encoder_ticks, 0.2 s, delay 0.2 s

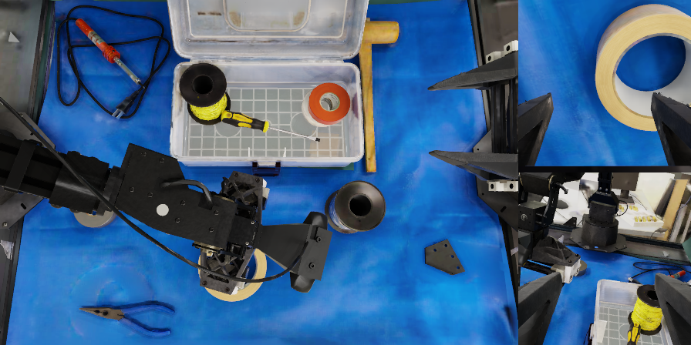R joints 2 -55 70 1 -16 -10, -2 -181 302, -1 100 2, 99 0 17, 63. L joints -15 18 4 0 62 0, -113 36 102, -2 -9 -100, -97 26 0, 63. Camera -140 10 678, 21 0 -98, 1 -100 0
2066,1420,2842,2057,1867,1931,63,1881,2257,2096,2046,2757,2047,63

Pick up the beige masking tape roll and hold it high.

2066,1420,2842,2057,1867,1931,63,1876,2334,2073,2049,2770,2045,63
